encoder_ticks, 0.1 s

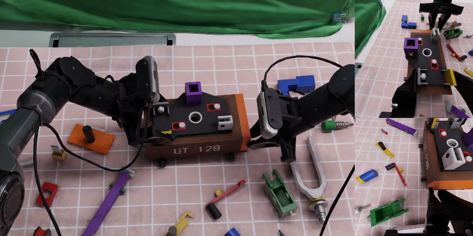R joints 2 126 -91 43 66 -112, 415 -124 51, -4 62 -78, 100 8 2, 20. L joints -12 122 -92 -53 58 97, 433 54 91, 8 -71 -70, -99 -12 1, 71. Camera -1 14 861, 49 1 -87, 3 -100 0
2076,3483,1015,2542,2797,770,20,1907,3438,1006,1446,2710,3150,71

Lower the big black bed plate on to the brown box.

2050,3458,1006,2519,2835,778,20,1917,3436,1004,1451,2719,3156,65
